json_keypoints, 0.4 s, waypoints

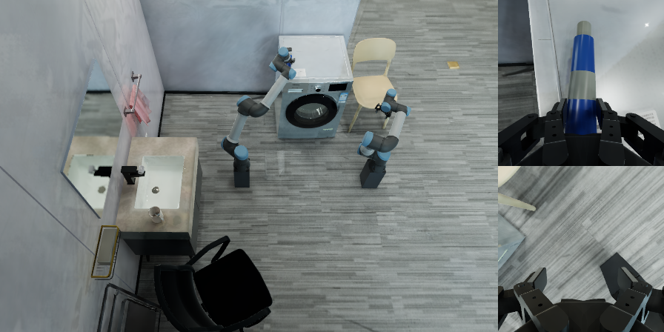R 331 -607 600, -2 1 -100, -68 -73 1, 85. L 664 203 878, 44 -24 -86, -13 -97 21, 35. Camera -1782 527 3286, 51 0 -86, 1 -100 0
{"right": {"points": [333.3, -608.2, 719.5, 366.7, -568.6, 599.2, 295.3, -645.6, 599.9]}, "left": {"points": [610.7, 232.5, 981.8, 660.0, 176.5, 883.9, 667.2, 229.8, 872.4]}}

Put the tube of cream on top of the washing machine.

{"right": {"points": [333.3, -608.1, 719.5, 366.7, -568.6, 599.2, 295.3, -645.5, 599.9]}, "left": {"points": [610.4, 232.9, 976.3, 661.9, 193.8, 874.8, 664.5, 213.2, 870.6]}}
